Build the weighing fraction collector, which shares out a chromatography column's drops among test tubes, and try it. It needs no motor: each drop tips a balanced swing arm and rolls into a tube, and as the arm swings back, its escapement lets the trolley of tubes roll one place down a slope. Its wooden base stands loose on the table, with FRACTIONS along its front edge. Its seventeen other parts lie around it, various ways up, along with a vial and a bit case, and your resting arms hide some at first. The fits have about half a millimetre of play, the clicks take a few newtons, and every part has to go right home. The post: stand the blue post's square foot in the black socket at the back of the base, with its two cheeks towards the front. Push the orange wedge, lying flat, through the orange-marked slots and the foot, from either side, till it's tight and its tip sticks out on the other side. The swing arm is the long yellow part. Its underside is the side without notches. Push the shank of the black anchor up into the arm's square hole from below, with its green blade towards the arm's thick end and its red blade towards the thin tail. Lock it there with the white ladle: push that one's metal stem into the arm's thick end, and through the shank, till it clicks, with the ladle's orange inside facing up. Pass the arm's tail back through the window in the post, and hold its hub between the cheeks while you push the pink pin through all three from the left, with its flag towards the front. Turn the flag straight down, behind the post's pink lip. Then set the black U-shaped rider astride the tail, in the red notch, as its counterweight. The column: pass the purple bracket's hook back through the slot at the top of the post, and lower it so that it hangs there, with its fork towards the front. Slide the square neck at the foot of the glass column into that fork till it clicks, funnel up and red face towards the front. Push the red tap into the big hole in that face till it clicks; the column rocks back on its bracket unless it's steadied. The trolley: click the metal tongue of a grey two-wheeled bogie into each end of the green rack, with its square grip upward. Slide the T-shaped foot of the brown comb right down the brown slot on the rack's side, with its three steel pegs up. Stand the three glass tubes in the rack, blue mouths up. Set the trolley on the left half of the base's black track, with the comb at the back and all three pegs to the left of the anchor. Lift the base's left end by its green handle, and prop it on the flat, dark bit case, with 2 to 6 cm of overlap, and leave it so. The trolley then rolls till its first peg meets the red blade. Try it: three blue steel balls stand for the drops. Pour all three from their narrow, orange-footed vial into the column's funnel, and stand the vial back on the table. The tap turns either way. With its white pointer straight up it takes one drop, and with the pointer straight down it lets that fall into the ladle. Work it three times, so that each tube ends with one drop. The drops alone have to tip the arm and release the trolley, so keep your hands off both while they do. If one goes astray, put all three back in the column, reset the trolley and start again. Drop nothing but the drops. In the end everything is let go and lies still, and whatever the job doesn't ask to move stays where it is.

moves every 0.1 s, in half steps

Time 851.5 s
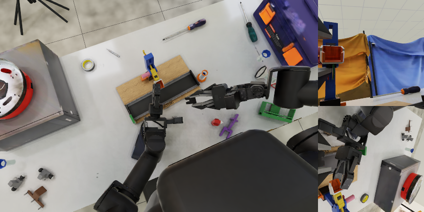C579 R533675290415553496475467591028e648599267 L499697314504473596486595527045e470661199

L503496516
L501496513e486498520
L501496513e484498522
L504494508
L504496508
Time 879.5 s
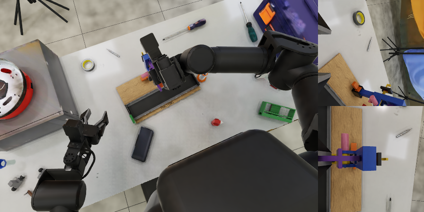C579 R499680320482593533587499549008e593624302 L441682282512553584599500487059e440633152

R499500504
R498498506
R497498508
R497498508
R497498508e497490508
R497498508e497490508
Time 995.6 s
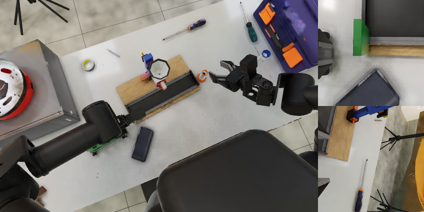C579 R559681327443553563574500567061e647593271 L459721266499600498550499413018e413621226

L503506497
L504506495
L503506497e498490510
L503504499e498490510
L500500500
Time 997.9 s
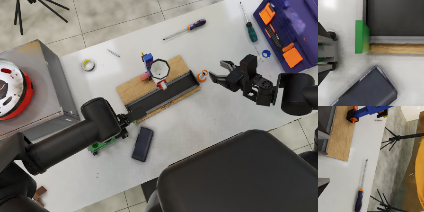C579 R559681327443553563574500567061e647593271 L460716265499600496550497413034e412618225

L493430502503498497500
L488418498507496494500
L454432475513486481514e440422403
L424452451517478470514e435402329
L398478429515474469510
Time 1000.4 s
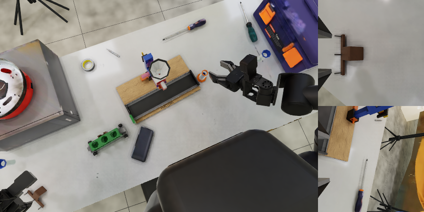C579 R559681327443553563574500567061e647593271 L365704195486598484576500435048e406580167

hold
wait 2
L498514495
L496530494
L499546491
L497552490
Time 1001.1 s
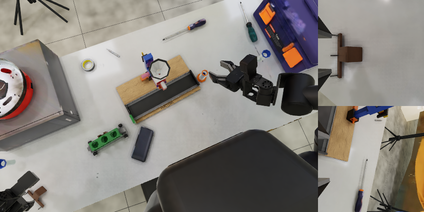C579 R559681327443553563574500567061e647593271 L364710194486598484576501435048e405584170

L496550488
L495542490
L496534492
L498524495
L500520496
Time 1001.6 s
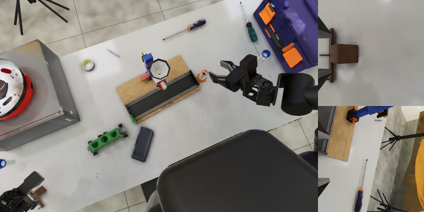C579 R559681327443553563574500567061e647593271 L362719192486598484576501435048e404590174

L500520496
L500518496
L500514496
L499514497
L501510498
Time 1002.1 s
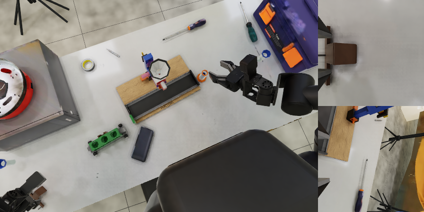C579 R559681327443553563574500567061e647593271 L362723191486598484576500435048e403593176

L501510498
L501512498
L502508501498500499460
L503504499498500499460
L500502500500500500464
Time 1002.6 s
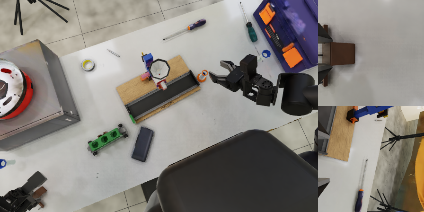C579 R559681327443553563574500567061e647593271 L362724191486598483576500436031e403594176

L499500502500500500470
L502500501500500500470
L502502501500500500470
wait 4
L500488500
L501474498
L520444522500516506490
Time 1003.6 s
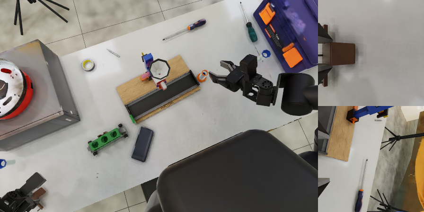C579 R559681327443553563574500567061e647593271 L362722190486598483576499436032e403593175

L541424549502534511490
L569434579505548515490
L580448585504556518490
L592462587503558516490
L589466582503556516490
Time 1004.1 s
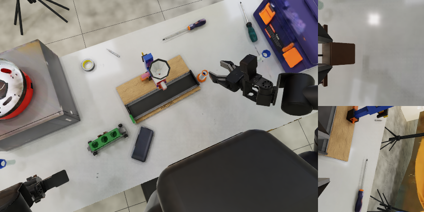C579 R559681327443553563574500567061e647593271 L379706210463593497535511407032e405582169

L589472582503556516490
L590476580503558516490
L589478577503556516490
L584480572500554517490
L584482573500556517490
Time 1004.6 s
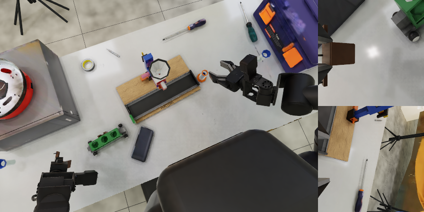C579 R559681327443553563574500567061e647593271 L400698232452585523480515403032e404588173

L583484575502556518490
L584486578502556518490
L582486579502556518490
L579488580503556520490
L578490584503556520490
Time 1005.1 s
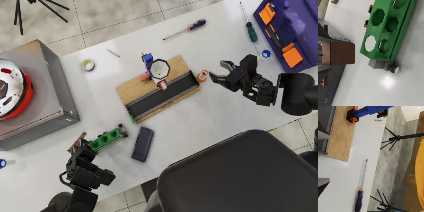C579 R559681327443553563574500567061e647593271 L420695250456576547435509424032e403597177

L571500579502552518490
L560504573505548517490
L539516551504530512490e509542510
L521526531502516507490e511540504
L508520507499506502490
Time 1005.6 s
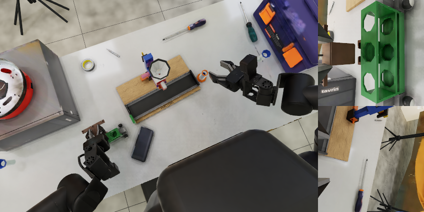C579 R559681327443553563574500567061e647593271 L434699265466571562412500452032e405609181

L500506500
hold
L497498503
L499498504
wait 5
L499500502503498503490
L501504503507496505490
L503510499
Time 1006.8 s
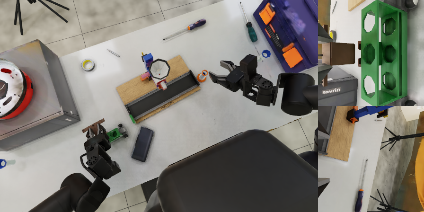C579 R559681327443553563574500567061e647593271 L434699266464568564413500451032e406611182

L502510494
L501506498
L503506499
L501506496
L501508496
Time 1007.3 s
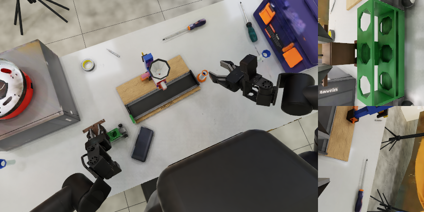C579 R559681327443553563574500567061e647593271 L434701266464568564413500451032e406612182

L503508499
L503508497
L500500500
L500500500500500500490
hold
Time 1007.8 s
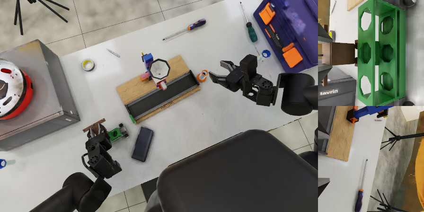C579 R559681327443553563574500567061e647593271 L434701267464568564413501451032e406613182

hold
L501504498
L501506498
L501506496
L501506496
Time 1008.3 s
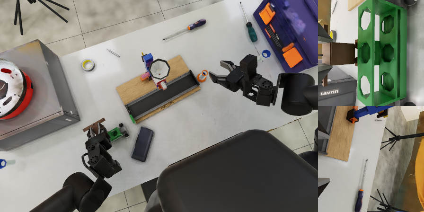C579 R559681327443553563574500567061e647593271 L434701267464567565413501450032e406613182

L501506496
L502506494
L500506494
L500506494
L500506494
L500506494
L500502494
L500498494
L501498492
L505500493496500499490
L505502493494500500490
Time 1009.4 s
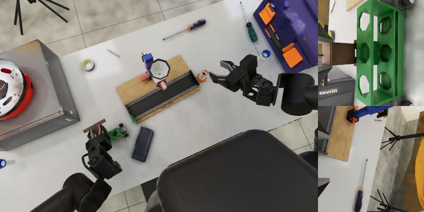C579 R559681327443553563574500567061e647593271 L435701266464568563413500450032e406612182

L504500495
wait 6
L499500502
L499502502
L499504502
L501504503
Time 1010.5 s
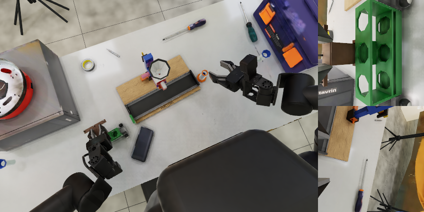C579 R559681327443553563574500567061e647593271 L435701266464569563413499451032e406612182

L501504503
L499506502
L500506500
L502506501
L502510501
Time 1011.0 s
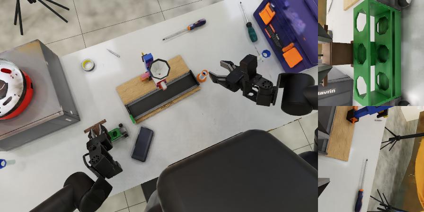C579 R559681327443553563574500567061e647593271 L435702266464569563413499451032e406613183

L502512501
L501510498
L501512498
L503514499
L503512499
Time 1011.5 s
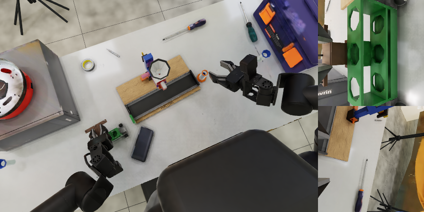C579 R559681327443553563574500567061e647593271 L435705266464569563413499451032e407615183

L503512499
L500514500
L503512499
L501510498
L503512499
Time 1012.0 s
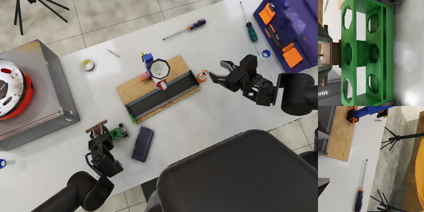C579 R559681327443553563574500567061e647593271 L435707266464569563413499451032e408617183

L503512499
L503508499
L501508498
L501508498
L503508499
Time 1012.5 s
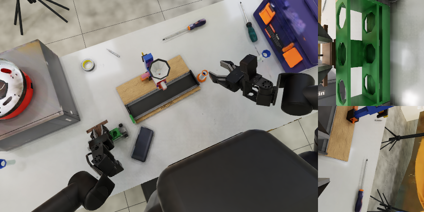C579 R559681327443553563574500567061e647593271 L435709266464569563413499451032e408618184

L503506499
L503506499
L503508499
L503508499
L501506498
